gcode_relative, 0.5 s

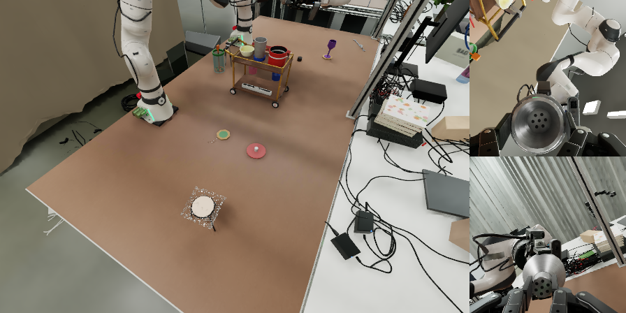R 368 165 460, 97 22 -14, 13 -87 -48, 27. L 416 179 449, -86 -51 0, 26 -44 86, 66. Camera 825 -1088 780, -30 52 -80, 87 49 -1

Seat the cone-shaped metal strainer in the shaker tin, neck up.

T1 G91 G1 X0.0 Y0.0 Z0.0 A0.0 B0.0 C0.0 S0.0
T2 G91 G1 X1.2 Y1.8 Z-1.1 A0.0 B0.2 C0.2 S87.6
